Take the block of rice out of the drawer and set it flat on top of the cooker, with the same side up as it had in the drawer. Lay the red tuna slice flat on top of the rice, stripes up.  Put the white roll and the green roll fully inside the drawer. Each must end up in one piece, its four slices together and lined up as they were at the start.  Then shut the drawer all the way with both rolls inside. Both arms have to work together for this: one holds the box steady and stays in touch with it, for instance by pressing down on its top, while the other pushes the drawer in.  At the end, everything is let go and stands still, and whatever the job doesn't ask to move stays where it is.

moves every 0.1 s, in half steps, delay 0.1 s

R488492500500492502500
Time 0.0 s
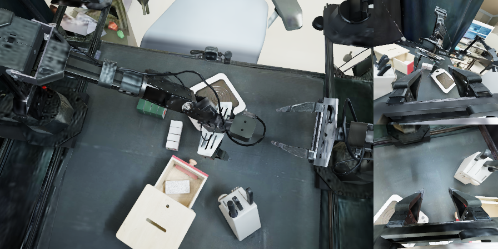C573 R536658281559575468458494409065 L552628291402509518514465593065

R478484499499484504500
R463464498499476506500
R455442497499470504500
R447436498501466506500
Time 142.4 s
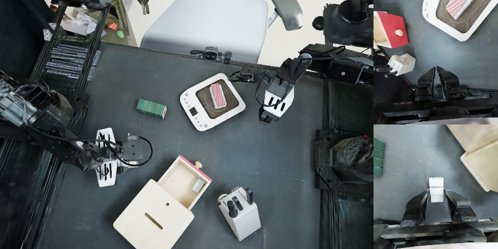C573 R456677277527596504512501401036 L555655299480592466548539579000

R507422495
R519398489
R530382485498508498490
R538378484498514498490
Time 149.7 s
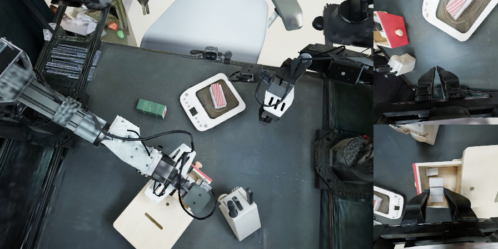C573 R499666262527596492437511424036 L555655299480592466548539579000

R504514499502500498490
R504514499
R506514497
R506510497
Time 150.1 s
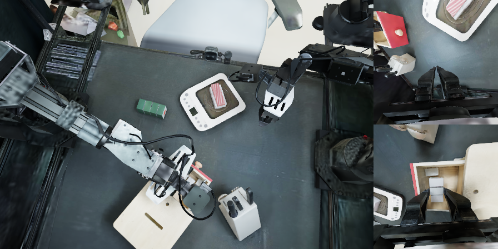C573 R499669262527596493437512424036 L555655299480592466548539579000

R507506495
R505502495
R505498495
R508494497
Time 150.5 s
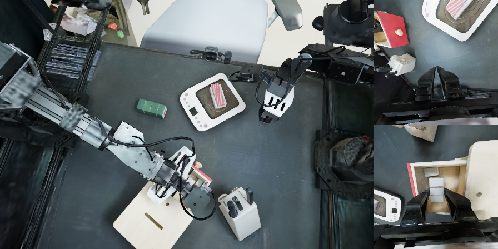C573 R499671262527596493437512424036 L555655299480592466548539579000

R507494495
R507494495
R506494497
R506494497
R504496497
R504496497
hold
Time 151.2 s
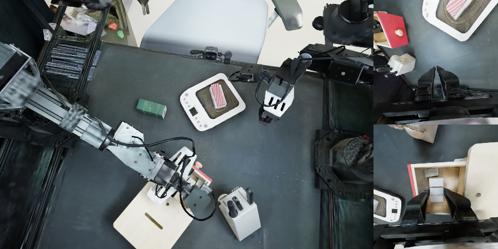C573 R500671261527596493437512424036 L555655299480592466548539579000

hold
hold
hold
hold
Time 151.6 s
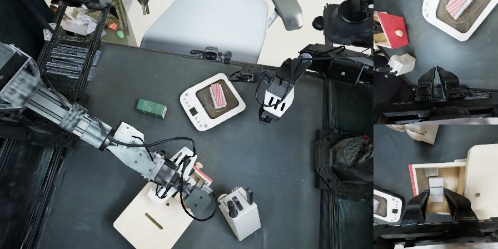C573 R500670261528596493437513424036 L555655299480592466548539579000

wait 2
R500502500
R500504500
R502502500
R504502497
R504500497
hold
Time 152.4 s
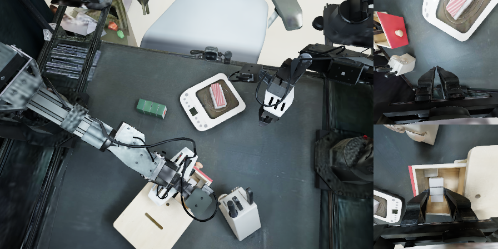C573 R501670261528596493437513424036 L555655299480592466548539579000

hold
hold
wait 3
R500500502500500498514
R500500502500500498507
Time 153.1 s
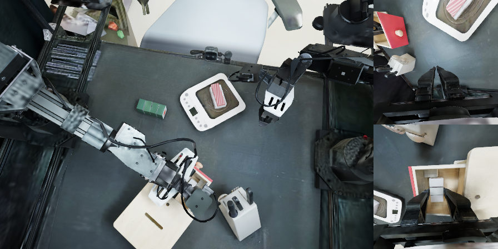C573 R501670260528596493437513424037 L555655299480592466548539579000

hold
R496502501
R496502503
R494502501
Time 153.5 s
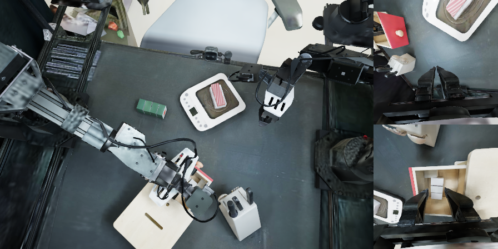C573 R501670260529596493437513424042 L555655299480592466548539579000

hold
hold
hold
hold
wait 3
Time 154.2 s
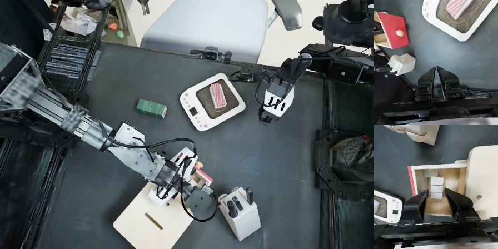C573 R501671261529596493437513424042 L555655299480592466548539579000

hold
R500500498500500502492
R502496498498500502492
R503492495493500505482
R505490493489498508486
R502490486480498513481
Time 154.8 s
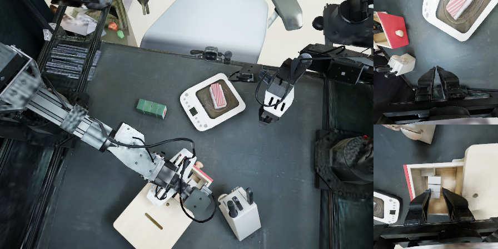C573 R499671259525596491436509424025 L555655299480592466548539579000

R499492480472498518488
R497498478473498520490
R497502480477498520500
R498514484484498515494
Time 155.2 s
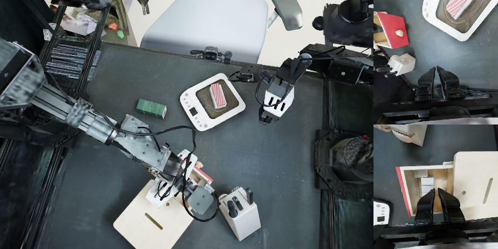C573 R496669255515596477436491423004 L555655299480592466548539579000

R500520490489498510500
R506526497493498505500
R510526502
R509528509502500500500
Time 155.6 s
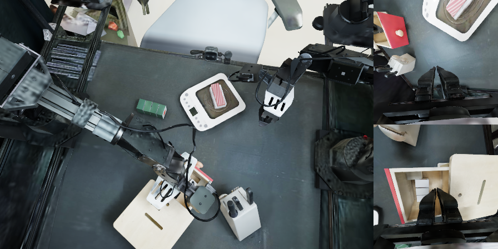C573 R495670252510595470438483424000 L555655299480592466548539579000

R508528515508500497500
R511524519511500494500
R513518518511500494500
R511516517513500494500
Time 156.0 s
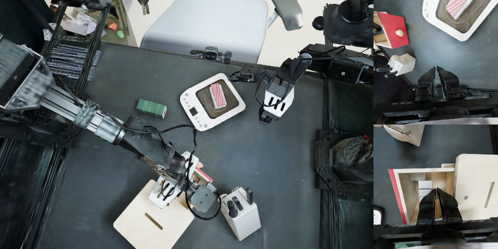C573 R497672254514595473437488423000 L555655299480592466548539579000

R511514517515500492500
R513512516515502492500
R513512518513502492500
R511510517509500495500
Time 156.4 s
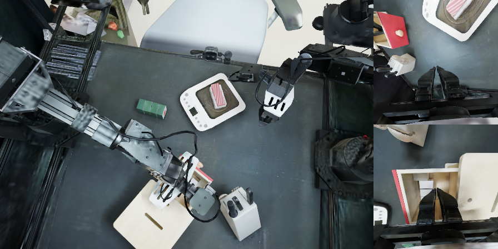C573 R498673255518596480437496423000 L555655299480592466548539579000

R509510517506500497500
R508508515
R511508517
R511508517
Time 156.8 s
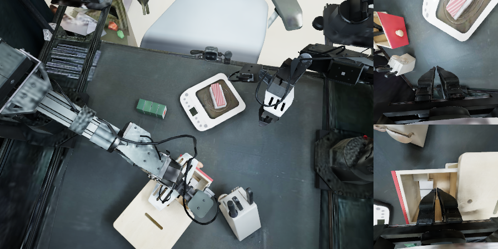C573 R498673255520596482436499423000 L555655299480592466548539579000

R511508517
R510506515
R508508515
R508506513
R506504511
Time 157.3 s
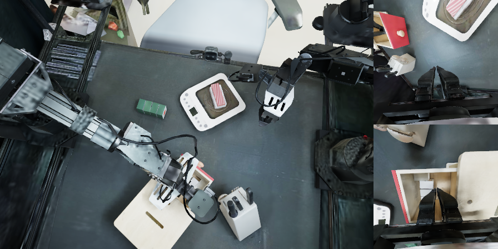C573 R499674256520596483436500423000 L555655299480592466548539579000

R503502506
hold
hold
hold
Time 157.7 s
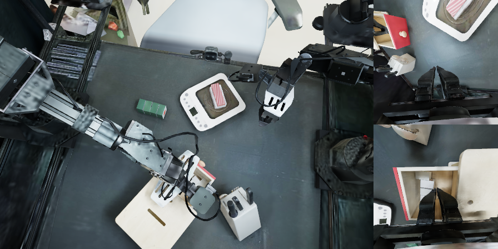C573 R500674257520597483436500423000 L555655299480592466548539579000

R495492491494500503500
R492486485491500507500
R495460491493498505500
R501432494498500500500
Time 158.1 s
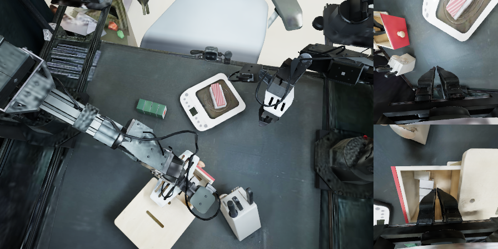C573 R499674257517597481437497423000 L555655299480592466548539579000

R508410501
R508394499501502492500
R503410493499500494500
R491420509499496494514
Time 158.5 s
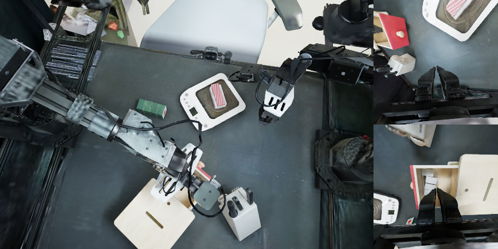C573 R500663260517597483437498422000 L555655299480592466548539579000

R482424525499494494509
R477422538499490494506
R465450548500488498512
R456474557500484498513
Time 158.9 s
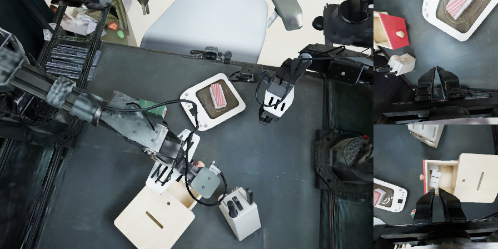C573 R499652266521597485441500419011 L555655299480592466548539579000

R453488562500482500508
R464492542498488498500
R464494540498488498515
R461496548498486500515
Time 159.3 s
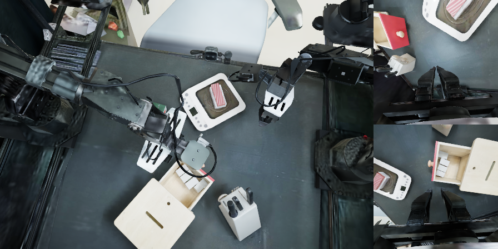C573 R493651278523597488449501414025 L555655299480592466548539579000

R454496558498482500508
R464496542498486500500
R464502540498490500511
R461506546498490500511
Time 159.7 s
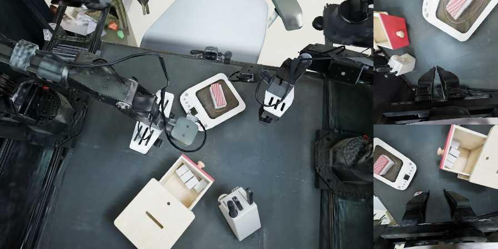C573 R488650289524597490458501409038 L555655299480592466548539579000

R456510559498488500507
R468508541498492500500
R467514537498496500507 L489498492502500498514
R464520542498498500507 L479496483503502495508
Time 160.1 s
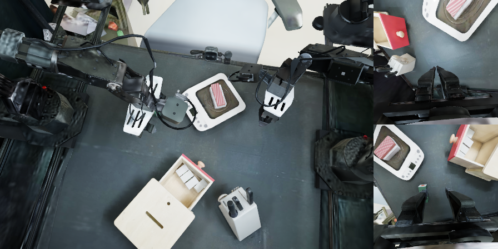C573 R483652300525596492465501406049 L555655299480592466548539578001

R460526555 L470496478505502495500
R467520537 L473496484
R469524535 L465494481508504497509
R465530538 L453494473509508495510
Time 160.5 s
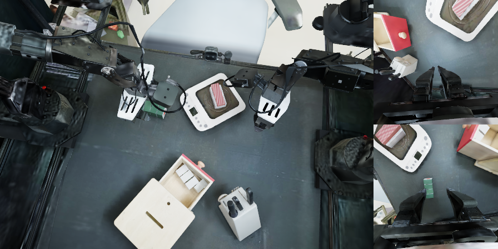C573 R478655310525596492466501406054 L552654295482593468551536578008

R461536550 L443492460511506494506
R473526532 L457494472508502497500
R477520522498498502506 L453492471509504495512
R478522517498500502506 L443490468511508492512
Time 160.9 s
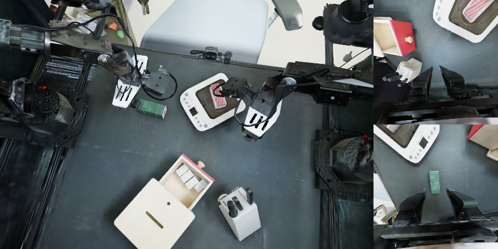C573 R473660319525596492467501406055 L544653289485595474555530578017

R477522522 L437490457513506492507
R483516511 L434488451513506494513
R491508495 L434490453513508492512
R496504484 L437488457513506492507
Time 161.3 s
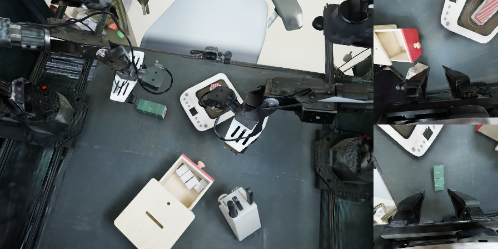C573 R470663324525596493468501405059 L534652282488597481562522575034

R498504484 L436492453513506492513
R498504484 L434496451515508492512
R498504484 L438498453515506492507
R498504486 L444502454513504492511
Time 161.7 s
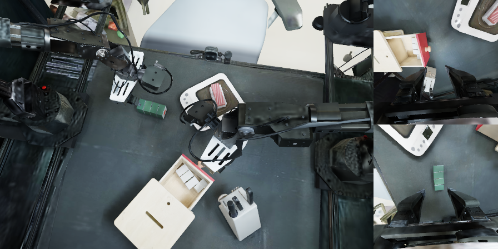C573 R470663324525596492468501405059 L524651273494599489567513573049

R498502488 L452504461511504494510
R499502494 L456502466510504497506
L464500473510504497500
L473498480508504499500
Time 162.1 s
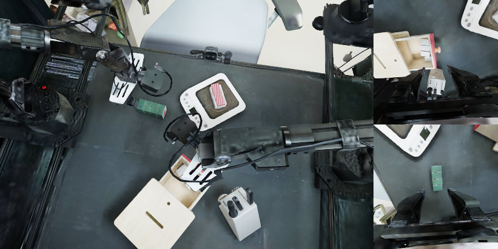C573 R469663323525596491467500406059 L516653266498600494569505572059

L478498485506502499506
L480496487506502499506
L480496491
L482496491
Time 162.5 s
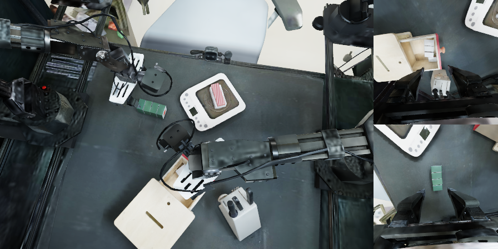C573 R469663323525597491467500406059 L513654263501600497571501571064

L482494489504502501500
L482494489
L486494490504502501500
L489492496
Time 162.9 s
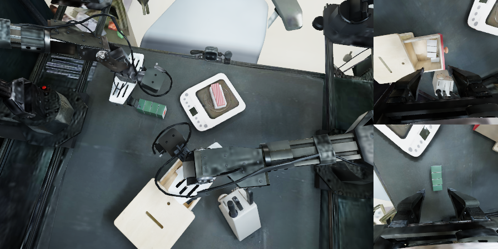C573 R469663323525597491467500406059 L511655261502600499571500570064

L492490499
L494492501
L494490501
L494490501
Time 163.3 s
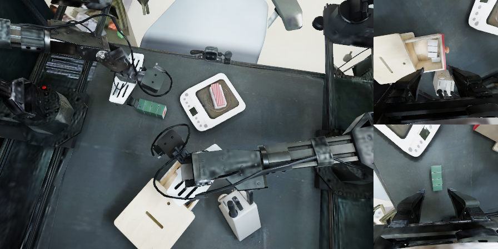C573 R469663323525597491467500406059 L510655261502600499571499570064

L496492501
L498494500
L498496500
L498494500
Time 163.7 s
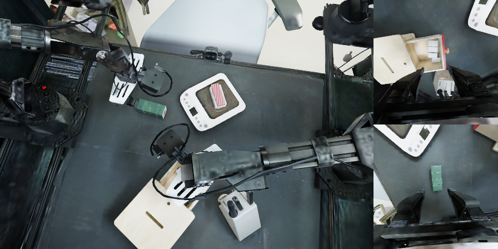C573 R469663323525597491467500406059 L510654261501600500572499570064

hold
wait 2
L506514501
L510530502500504500500
L515542504
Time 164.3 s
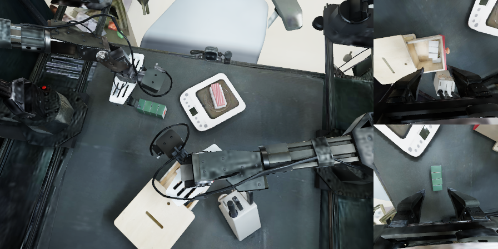C573 R469663323525597491467500406059 L510655261500600500572500570064

L519544503500506500500
L515540504
L510536502
L508530501
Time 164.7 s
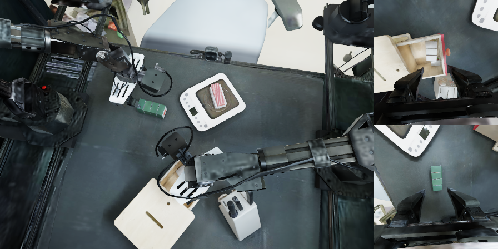C573 R469663323525597491467500406059 L511662261500600500574500568064

L508530501
L508528501
L508524501
L510526500
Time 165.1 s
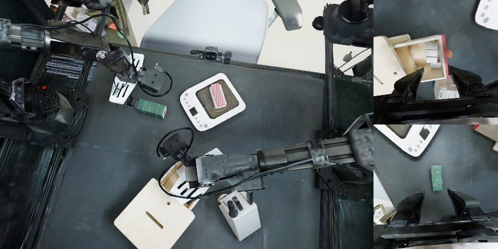C573 R469663323525597491467500406059 L511665261499600500574501568064

L510528500
L510534500
L510536500501500494500
L510530500
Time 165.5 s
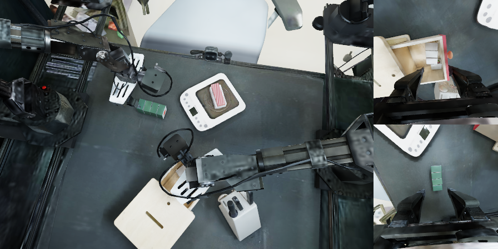C573 R469663323525597491467500406059 L511667261498600500574501568064

L512522500
L512520500
L510518500
L510516502
L510518502
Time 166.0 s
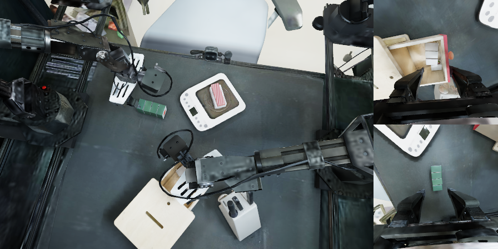C573 R469663323525597491467500406059 L511669261499600500574501568064

L508514501
L504508501
hold
hold
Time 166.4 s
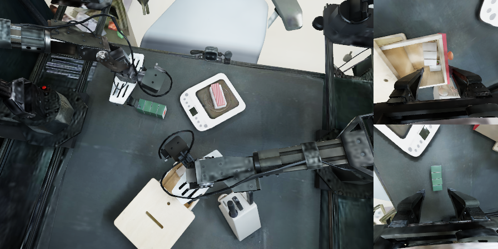C573 R469663323525597491467500406059 L512670261501600500574499568064

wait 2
L496500499
L494504499
L494504499
L492502499
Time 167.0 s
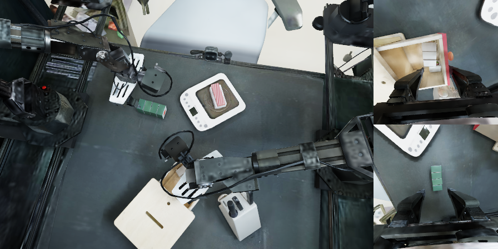C573 R469663323525597491467500406059 L512672261502600500574498568064

L492504499
L492506499
L493508497
L496508499
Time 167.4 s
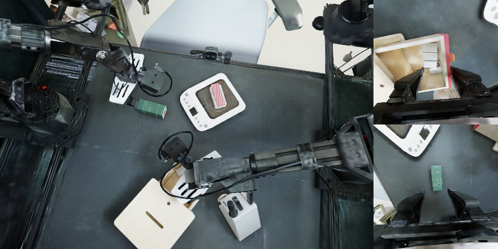C573 R469663323525597491467500406059 L512673261501600500574499568064

L498510498
L498510500
L500510500
L500508502
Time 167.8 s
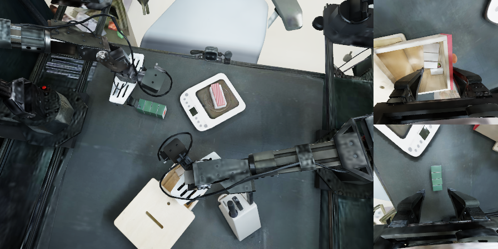C573 R469663323525597491467500406059 L511674260500600500573500568065

L502508502
L502508502
L502508502
L502508502
L502506502
L502506502
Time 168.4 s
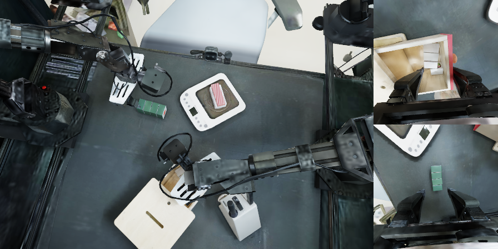C573 R469663323525597491467500406059 L511674260500600500573500568065

L502504502
hold
L502502502
L502502502
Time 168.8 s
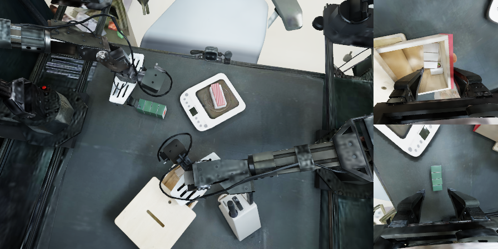C573 R469663323525597491467500406059 L511675260500600500573500568065

L502502502
L503502504
L502502502
L502502502
hold
L502502502
hold
L505502505500500500489
L507502507500500498489
L507502509500500498481
L508502513500500498486
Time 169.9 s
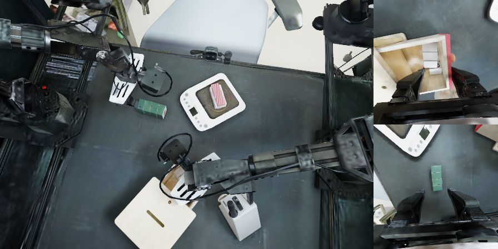C573 R469663323525597491467500406059 L511674260500600500573500568055

L508502513500500498485
L508502513500502498489
L506502511502502500489
L506502511502500498489
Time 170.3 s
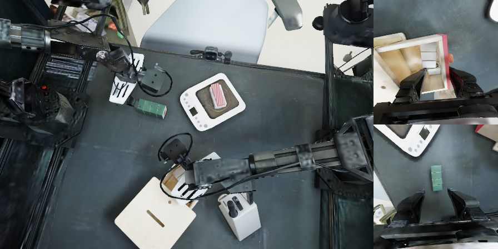C573 R469663323525597491467500406059 L511675260500600499573501568049

L506500511
L508500511
L505502509
L503502510
L503502510
L506502511
L504502512
L503500510
L505502509
L503502510
L503502510
L505502509
L503502510
L503502510
L503502510
L505502509
L503500508
L498498502502496500490
L499498506504492497490
L500496510505488495490
L500494512507486495490
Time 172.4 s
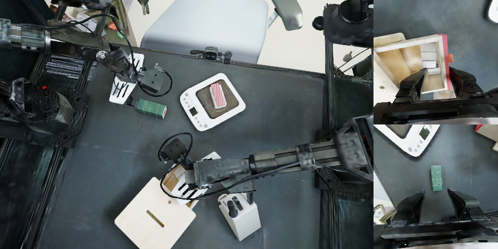C573 R469663323525597491467500406059 L511674260501600500572500569049

L498496512507484495490
L498496512507484495490
L496496513508482497490
L498496514506482497490
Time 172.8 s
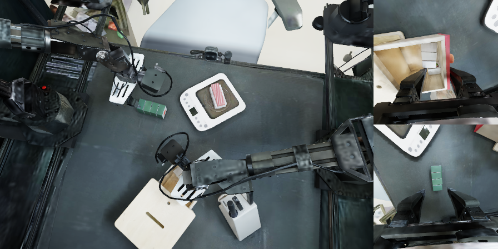C573 R469663323525597491467500406059 L511674262503600503568496574049

L498496516506484497490
L500498516504484497490
L498498516504486499490
L498496516502490500490
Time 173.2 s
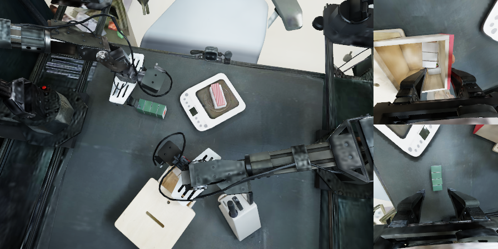C573 R469663323525597491467500406059 L511674263504600504562494579048

L498496514
L498496514
L498496514
L498496514
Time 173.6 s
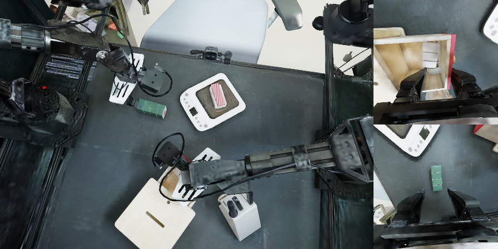C573 R469663323525597491467500406059 L511674263504600505560494580048

L498496514
L498496512
L498496512
L498498510
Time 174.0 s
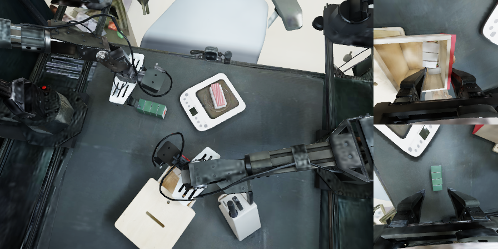C573 R469663323525597491467500406059 L511674263504600505559494580048

L499498508
L497498509
L499498504
hold
